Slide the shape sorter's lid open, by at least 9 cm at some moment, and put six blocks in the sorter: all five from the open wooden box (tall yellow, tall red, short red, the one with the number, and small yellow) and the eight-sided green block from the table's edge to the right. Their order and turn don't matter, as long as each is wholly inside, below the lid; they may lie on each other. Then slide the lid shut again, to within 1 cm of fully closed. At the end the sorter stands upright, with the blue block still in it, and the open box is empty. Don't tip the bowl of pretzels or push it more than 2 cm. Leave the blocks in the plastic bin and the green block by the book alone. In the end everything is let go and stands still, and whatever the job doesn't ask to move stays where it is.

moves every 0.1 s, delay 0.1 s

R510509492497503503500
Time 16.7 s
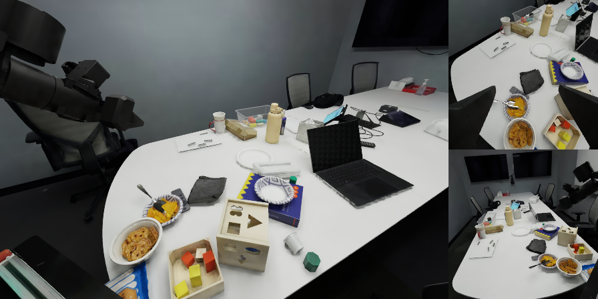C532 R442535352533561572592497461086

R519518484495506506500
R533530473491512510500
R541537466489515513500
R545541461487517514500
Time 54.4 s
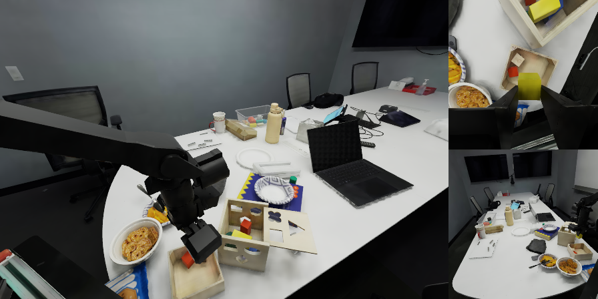C532 R484599319506600506570500429024

R563495545502468492490
R558498541501471492490
R553497537500473493490
R539497527500480495490
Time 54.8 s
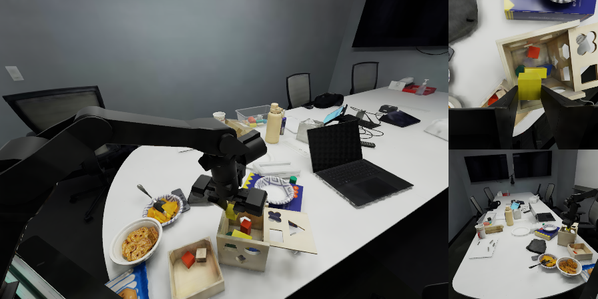C532 R506598336511599512593494464024

R527498519500486496490
R512500510500494498490
R504500503
hold
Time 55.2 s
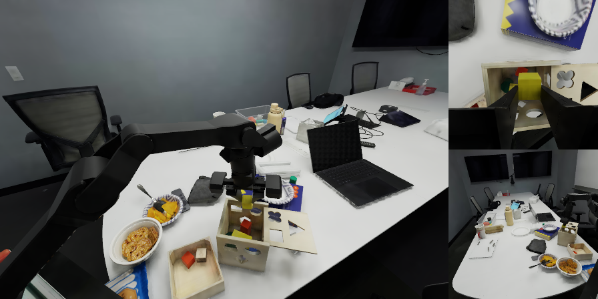C532 R515598342513598515597490480024

hold
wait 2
R500514500498498501490
R501528500496496503490
R500540500495496504490
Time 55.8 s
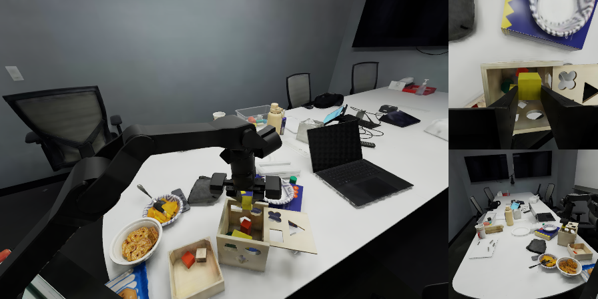C532 R515601342512598514598491481024

R500544500496497504490
R501533501
R500524500
R501515500
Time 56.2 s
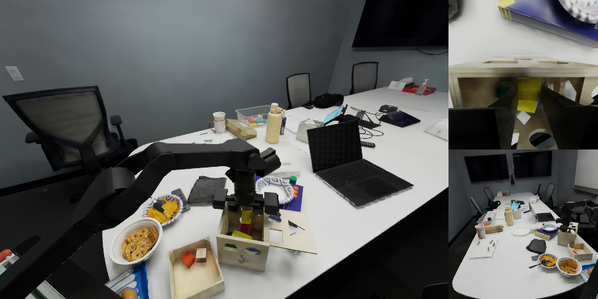C532 R515616342507599509599494485024

R500513500
R500507500500500500515
R500504499500500500515
R500500500500500500511
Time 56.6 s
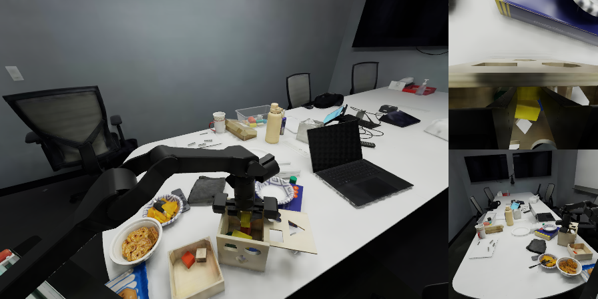C532 R515620342507599509599494485035

hold
hold
hold
hold
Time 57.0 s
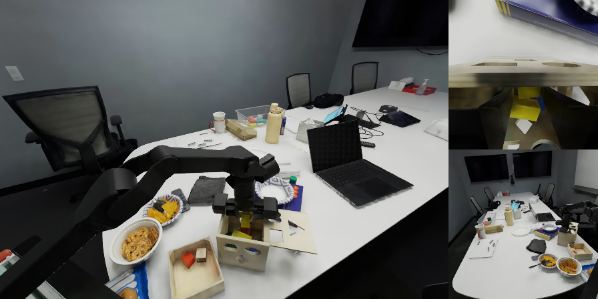C532 R515620342507599509599494485037

R500487500
R499476499501500499500
R500460500503500496500
R500451500504501494500
R486461494505505496495
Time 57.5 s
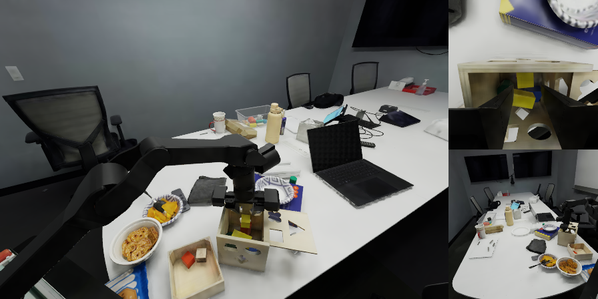C532 R515609342511599512598491485037

R473473488505509498495
R455494480505515502486
R443507474505519505492
R436517472505522507485
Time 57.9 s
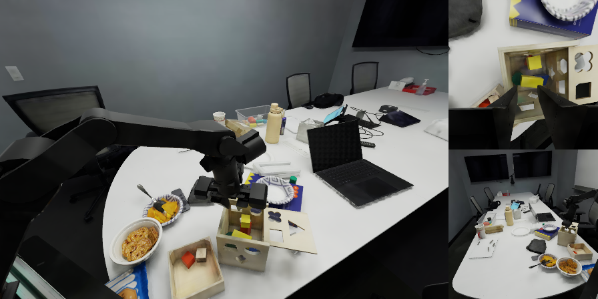C532 R503600336514598516595491469021

R436519472505522507495
R441522474504520507489
R445526475504519507500
R464532483503512504492
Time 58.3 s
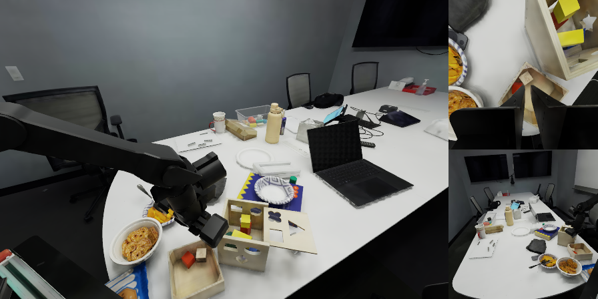C532 R479607325510598517582501443004

R480536491502506502500
R493531498
R497526499
R500514501
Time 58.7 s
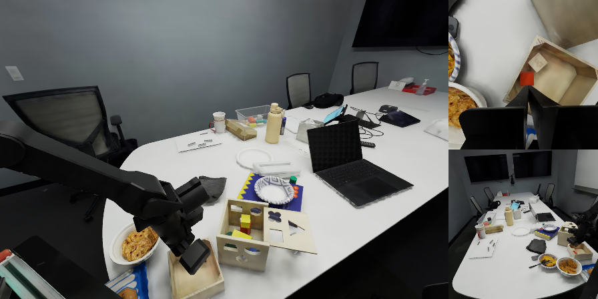C532 R472619322510598519577505436000

R499505500
hold
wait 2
R500513501499500500500
R499525500498499499500
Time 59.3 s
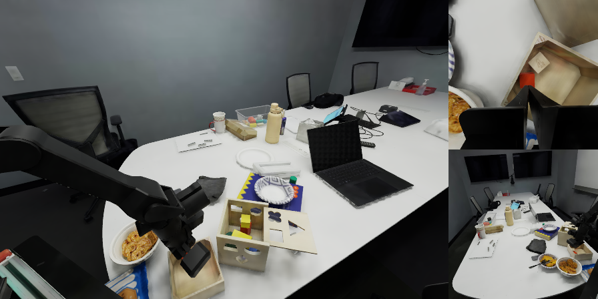C532 R472622322509598519577505436000

R499525499
R500518499
R501513500
R500511500
